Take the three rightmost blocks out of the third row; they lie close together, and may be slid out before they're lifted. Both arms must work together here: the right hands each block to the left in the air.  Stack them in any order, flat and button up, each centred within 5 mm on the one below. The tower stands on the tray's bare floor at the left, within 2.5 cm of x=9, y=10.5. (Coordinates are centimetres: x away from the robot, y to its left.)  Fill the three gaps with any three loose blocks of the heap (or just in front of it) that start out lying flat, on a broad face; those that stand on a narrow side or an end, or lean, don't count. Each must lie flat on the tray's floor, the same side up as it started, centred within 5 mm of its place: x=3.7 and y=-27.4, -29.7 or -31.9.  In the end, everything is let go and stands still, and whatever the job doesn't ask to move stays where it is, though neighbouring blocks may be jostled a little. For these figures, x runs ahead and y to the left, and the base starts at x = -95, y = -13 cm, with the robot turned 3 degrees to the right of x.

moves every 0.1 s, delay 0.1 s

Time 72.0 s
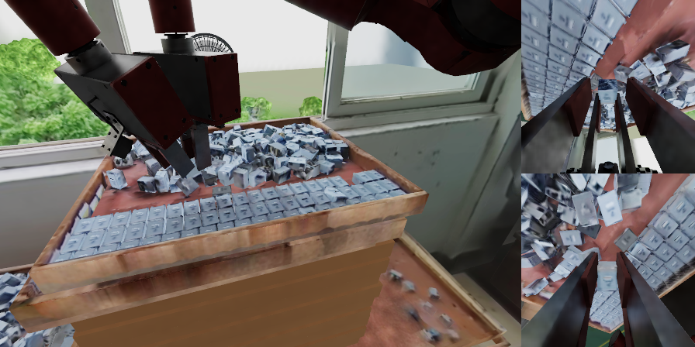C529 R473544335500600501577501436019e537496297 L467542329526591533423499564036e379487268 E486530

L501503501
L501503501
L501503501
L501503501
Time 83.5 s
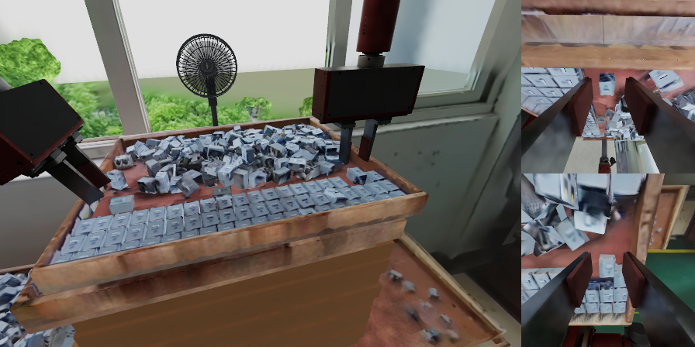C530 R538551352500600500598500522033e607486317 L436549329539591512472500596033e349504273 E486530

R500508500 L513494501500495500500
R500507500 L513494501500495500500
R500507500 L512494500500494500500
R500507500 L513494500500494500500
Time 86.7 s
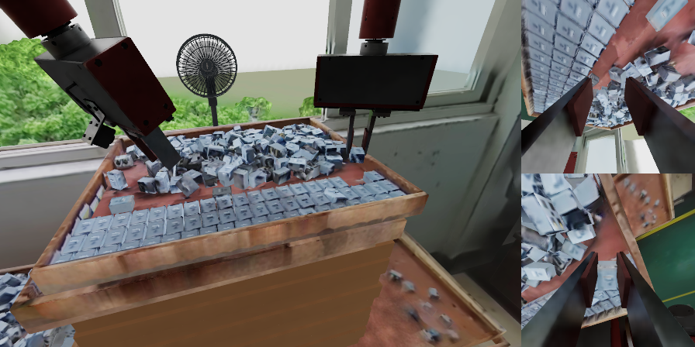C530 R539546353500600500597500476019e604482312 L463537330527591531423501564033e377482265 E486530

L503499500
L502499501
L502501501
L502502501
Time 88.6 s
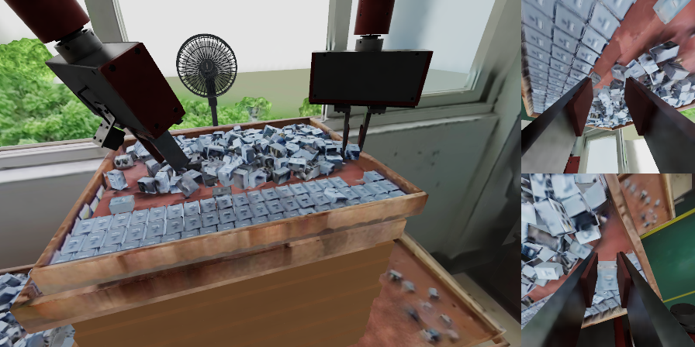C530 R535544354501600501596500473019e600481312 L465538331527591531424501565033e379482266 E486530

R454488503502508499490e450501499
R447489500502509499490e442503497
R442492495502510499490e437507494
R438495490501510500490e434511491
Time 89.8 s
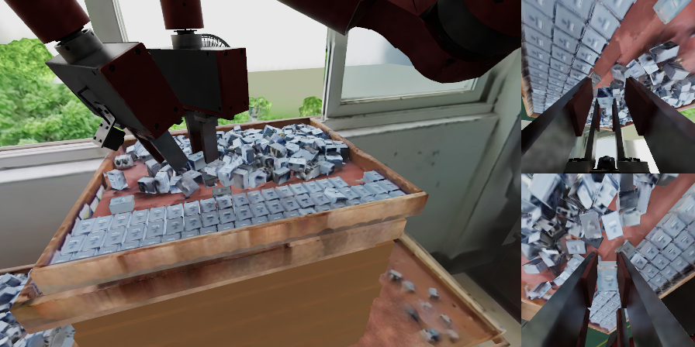C530 R473542340501600501578500437019e534497300 L465538331527591531424501564033e379482266 E486530

R495502496e496501496
hold
hold
hold
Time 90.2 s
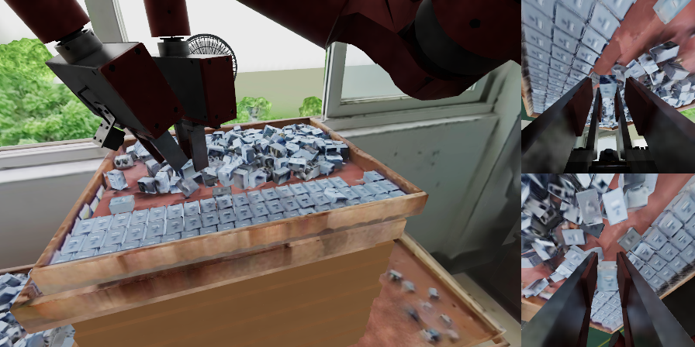C530 R471544338502600500577499436019e530500298 L465538331527591531424501564033e379482266 E486530

hold
L500503500
L501505501
L502506501
L502506501
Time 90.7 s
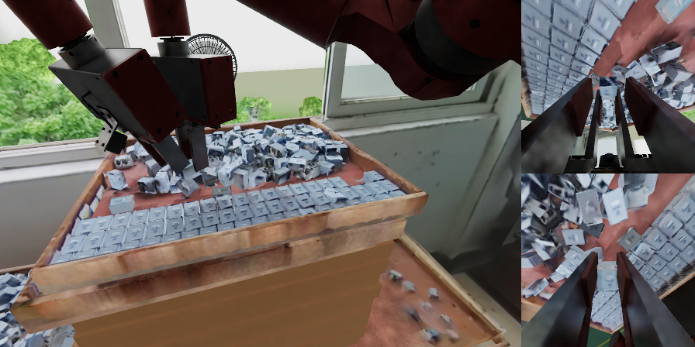C530 R471544338502600500577499436019e530500298 L465540331527591531424501564033e379483267 E486530

L501505501
L501503501
L501503501
L501503501
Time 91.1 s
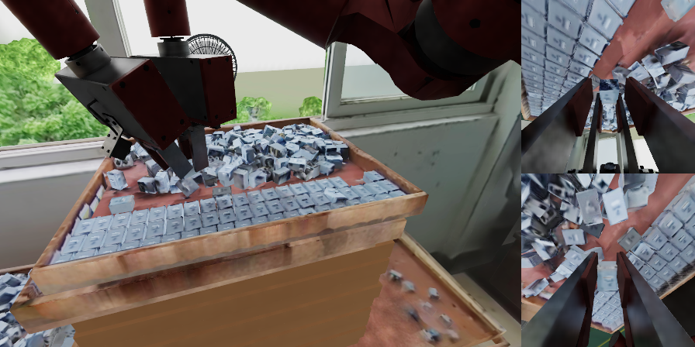C530 R471544338502600500577499436019e530500298 L465542331527591531424501564033e379483267 E486530

L501503501
L501503501
L501503501
L501503501
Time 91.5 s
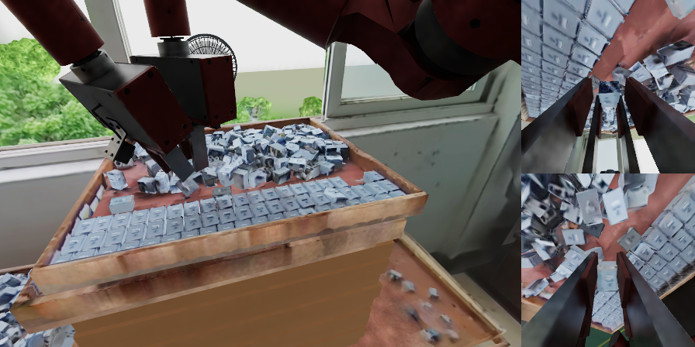C530 R471544338502600500577499436019e530500298 L466543332527591531424501564033e379483268 E486530

L500501501500500500467
L500500500500500500467
L500500500500500500482
L500499500500500500482
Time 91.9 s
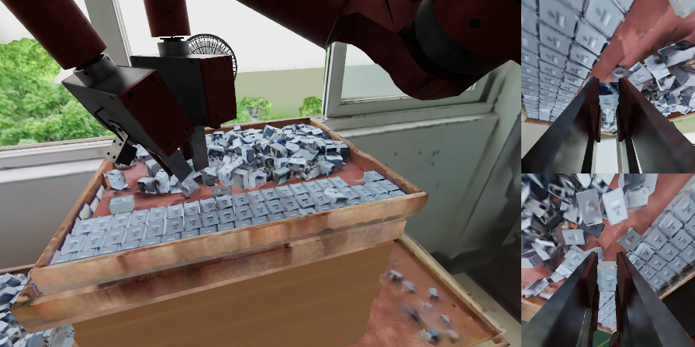C530 R471544338502600500577499436019e530500298 L466544332527591531423501564019e379483268 E486530

L500500500500500500482
hold
hold
R500500500500500500515
R500500500500500500515
R500500500500500500507
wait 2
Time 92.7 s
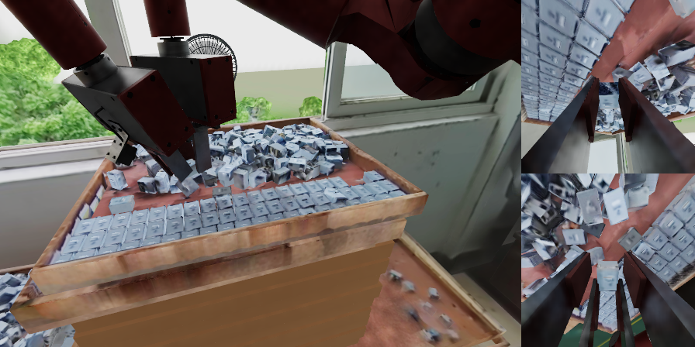C530 R471544338501600500577499436034e530500298 L466544332527591531423501564019e379483268 E486530

hold
R502496502 L498496498
R503492504 L497492496
R504491505 L496490495
R504492504e496498499 L496491495
R501495502 L498495497
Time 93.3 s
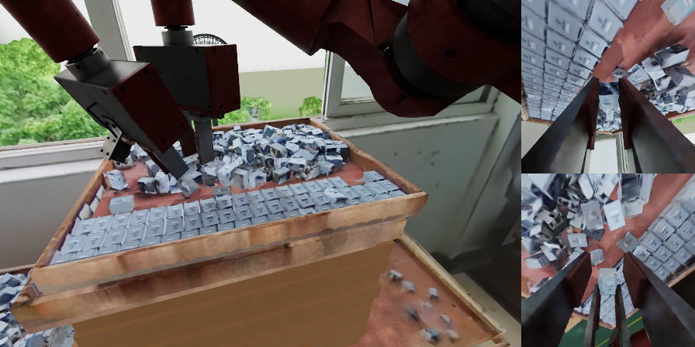C530 R472541339501600500577500436034e526502296 L465542331527591531423501564019e379483267 E486530

R501497501 L499497499
hold
hold
hold
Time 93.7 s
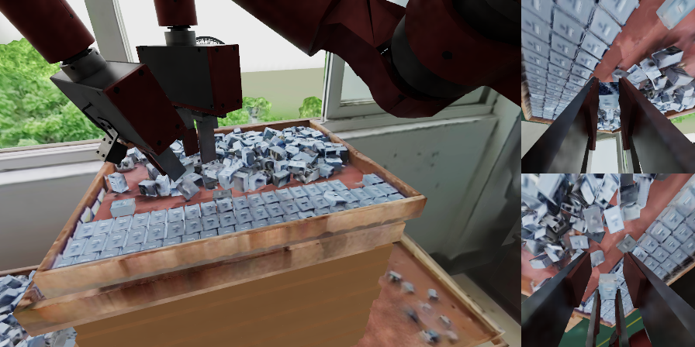C530 R472541340501600500577500436034e526503297 L464542330527591530423501564019e378483267 E486530

L498500500500501501490e499500501
L493501500500505501490e492504503
L486502500499510501490e483510506
L480504500499514500490e475515509
L475506499499517500490e470520510
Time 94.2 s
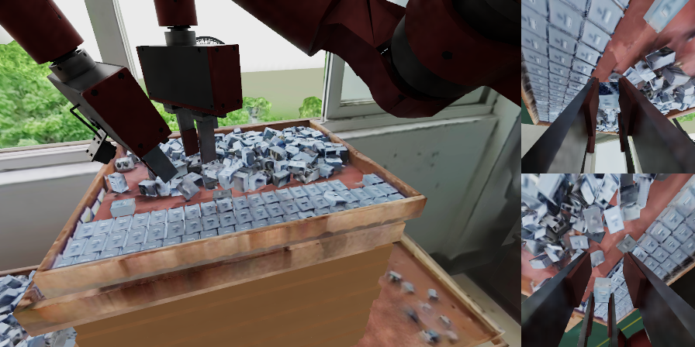C530 R473541340501600500577499436034e526503297 L460543330529592527431500572019e373486269 E486530

L471508499499519500490e467523510
L469509500499519499490e467525510
L468510500500518499490e467526508
L471511499500517499490e472525506
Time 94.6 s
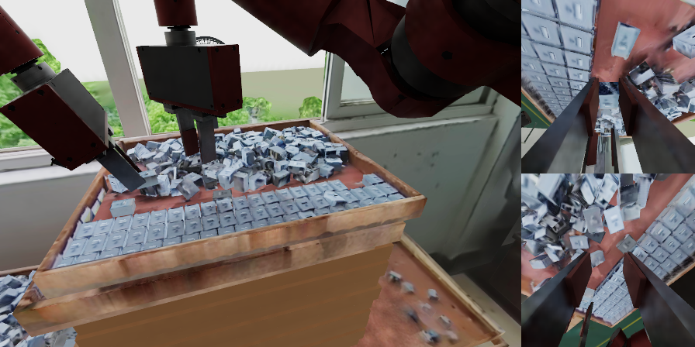C530 R473541340501600500577499436034e526503297 L448546330535592517455500589019e360495273 E486530

L475510499500514498490e475522504
L481508499500510498490e481517502
L488504499500506499490e489510501
L495501499e496504501
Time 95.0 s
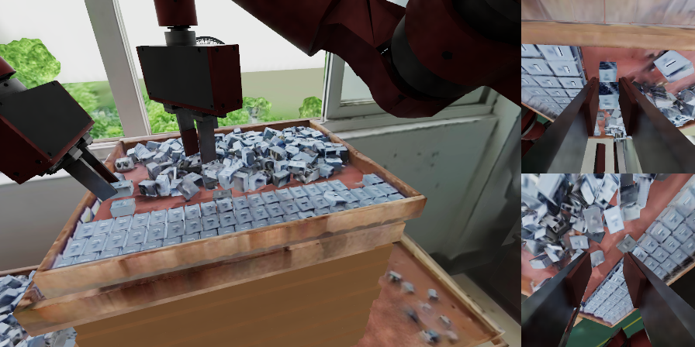C530 R473541340501600500577499436034e526503297 L440550330540591511472501596019e351503275 E486530

hold
hold
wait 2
R501499501e504497503
R505498505500498500500e509493506
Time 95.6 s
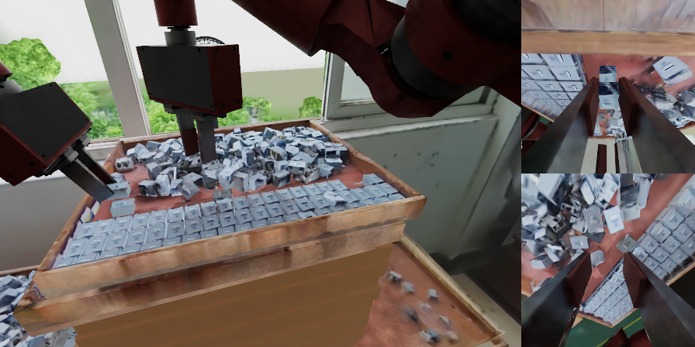C530 R473541340501600500577499436034e527502297 L438550330540591510474501597019e350504275 E486530

R511495510501495500500e516489511
R517493513501492499500e523486515
R524491517501490499500e528484518
R529492518500489500500e537480519
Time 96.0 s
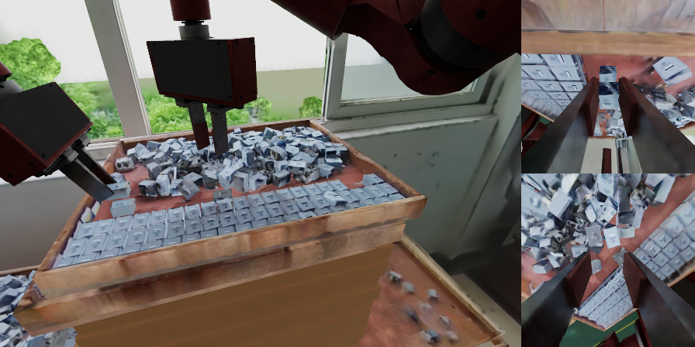C530 R478539344502600502583499444034e534498301 L438550330540591510474501597019e350504275 E486530

R536493519500488500500e543478519
R541494518500486499500e548479519
R546496516499485499500e552481519
R549499513499484499500e557482517
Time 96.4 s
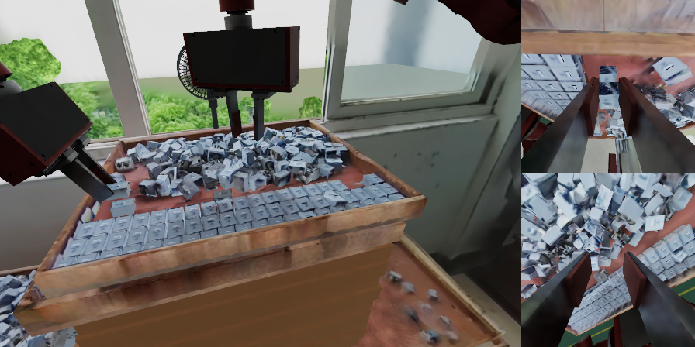C530 R493537351503600503593498462034e553490309 L438550330540591510474501597019e350504275 E486530

R552502509499484500500e561484514
R552507503498484500500e562487511
R554509500498484500500e562491508
R553512496498484500500e561494505
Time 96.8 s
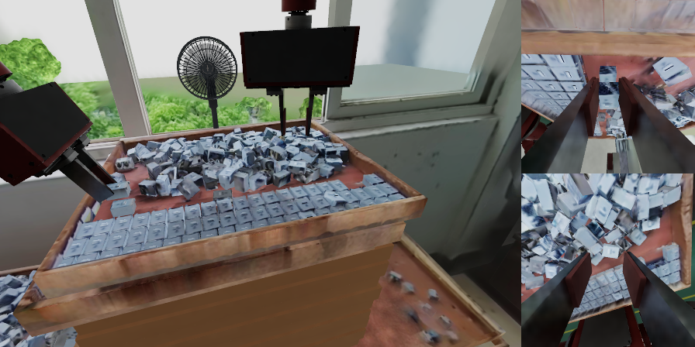C530 R514538354503600503599498488034e578484314 L438550330540591510474501597019e350504275 E486530

R550515492497485500500e558497503
R547516489497487500500e553500501
R542517488497488500500e549502499
R536517488497489501500e542503498
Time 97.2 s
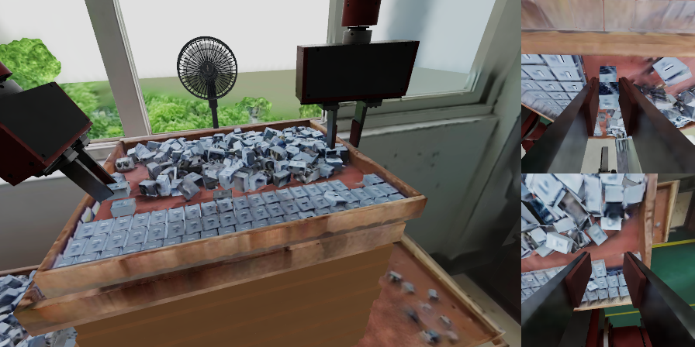C530 R533543350502600503599498512034e601483314 L438550330540591510474501597019e350504275 E486530

R530515488497492501500e534504497
R523512490497494500500e525503498
R514509493498497500500e513502499
R507506496e505501500
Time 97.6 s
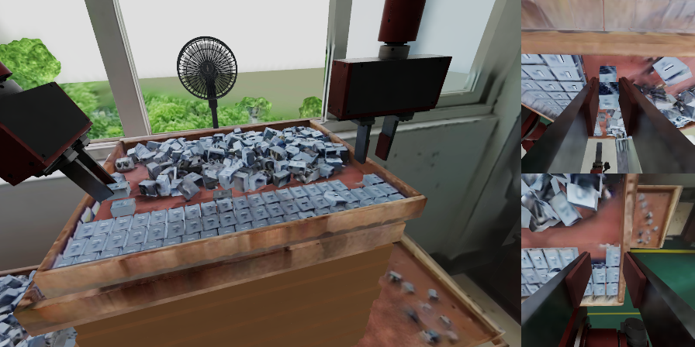C530 R543547346500600502597499525034e613484313 L438550330540591510474501597019e350504275 E486530

R503504498
R503504498497501499500
R503504497497501499500
R503504497
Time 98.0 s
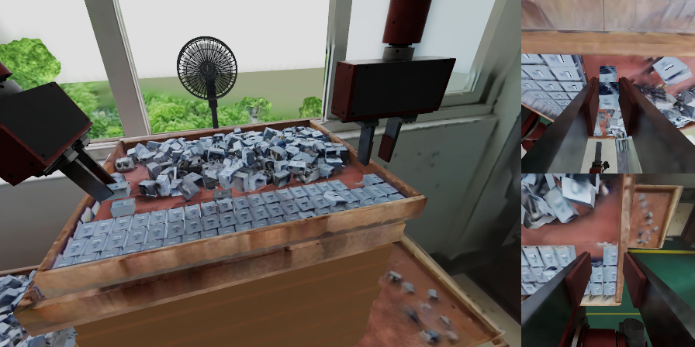C530 R544547346500600502597500525034e615485313 L438550330540591510474501597019e350504275 E486530

R503504498
R502502499
hold
hold
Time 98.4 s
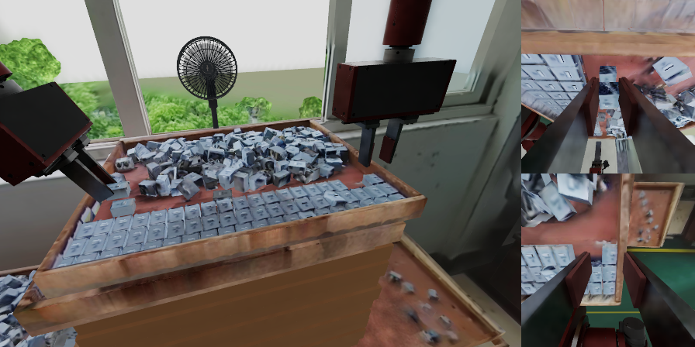C530 R544548346500600500597500525034e615485313 L438550330540591510474501597019e350504275 E486530

R500501499 L500501500
R500502499 L500503500
hold
R500502500 L500502500
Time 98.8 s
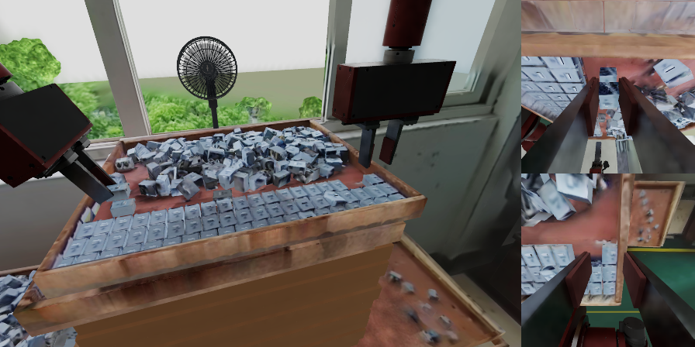C530 R544548345500600500597500525034e615485313 L438551329540591510474501597019e350504275 E486530

R500503500 L500502501
hold
R500502500 L500502500
R500502500 L500503500
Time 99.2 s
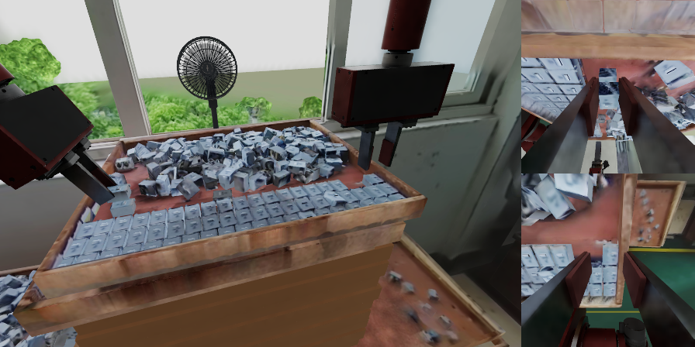C530 R544549345500600500597500525034e615485313 L438551330540591510474501597019e350505275 E486530

R500501500
hold
hold
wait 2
R500505500500500500466
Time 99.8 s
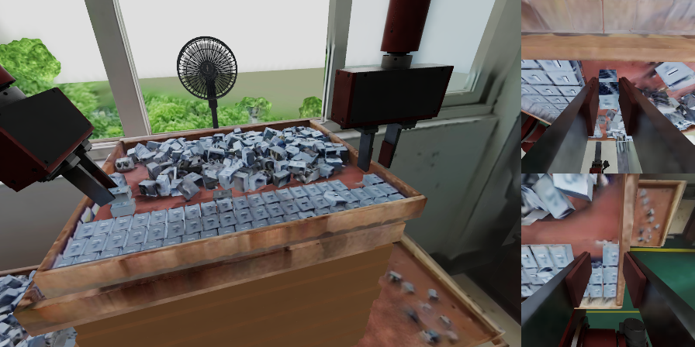C530 R544550345500600500597500525034e615485313 L438552330540591510474501597019e350505275 E486530

R500509501500500500466
R500511501500500500489
R500511501
R501508500 L500501499
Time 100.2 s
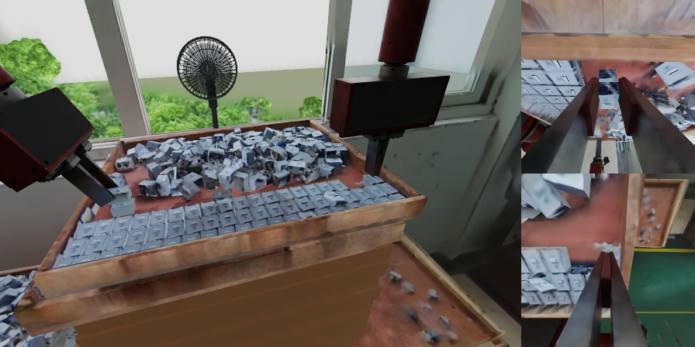C530 R544554345500600500597500525000e615486314 L438552330540591510474501597019e349505275 E486530

R501504500 L500502499
R500503500 L500503500
R500503500 L501503500
R496502499 L501503500
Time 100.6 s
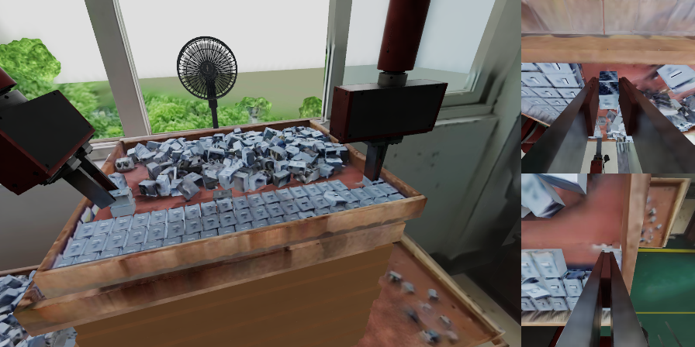C530 R544556345500600500597500525000e616486315 L438553329540591510475501597019e349505275 E486530

R492500498 L500503500
R490500498 L500502500500500500515
R490500498 L500500500500500500515
R491500498 L500500500500500500506
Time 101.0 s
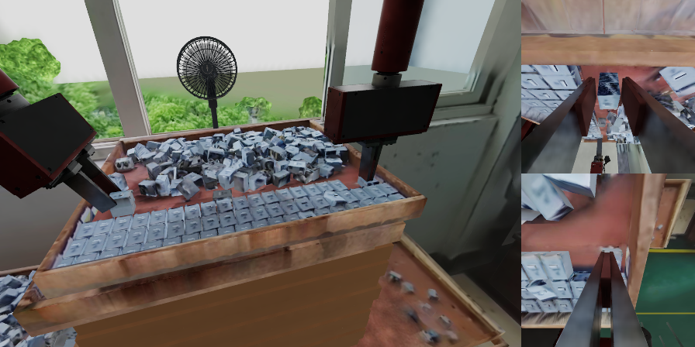C530 R542556345500600500597500524000e614486315 L438554329540591510475501597031e349506275 E486530

R491500498
R494500498
R497496499 L498495499
R499492500 L497490499
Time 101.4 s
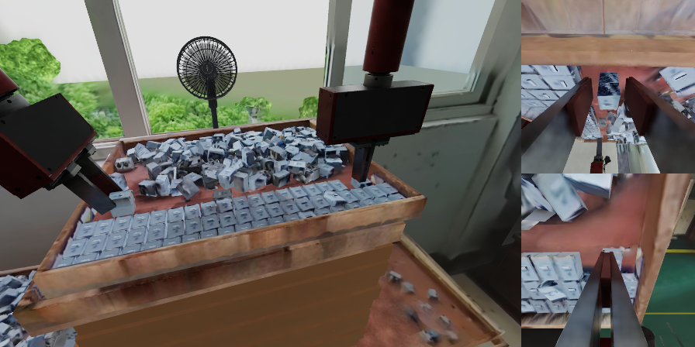C530 R539556345500600500597500524000e611486316 L438554329540591510475501597034e349506275 E486530

R500492503500500500532 L496489499
R500492507500500500532 L496489499
R500492509500500500514 L496489498
R500492509 L495489498
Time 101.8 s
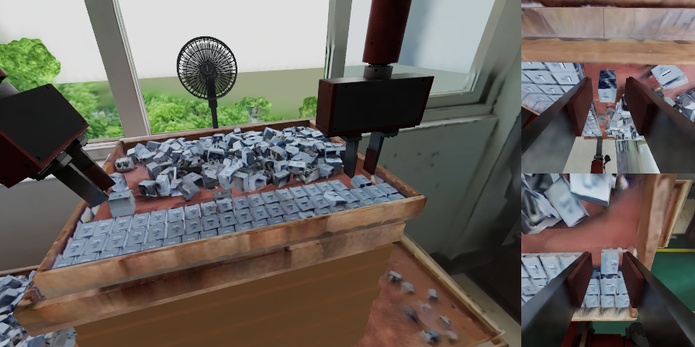C530 R539553346500600500597500524032e610485316 L437550329540591510474501597034e349505274 E486530

R500496505 L497493499
L499498500
hold
hold
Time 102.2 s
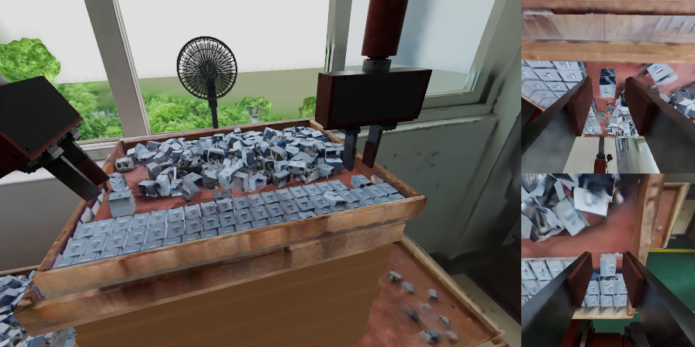C530 R539551348500600500597500524032e610486316 L436548329540591510474501597034e349504273 E486530

R502504500500503500500 L506498500500498500500
R504508500500507500500 L511496501500495500500
R503509500500505499500 L512495501500494500500
R501508500 L513496500500495500500
R500507500 L513496500500495500500
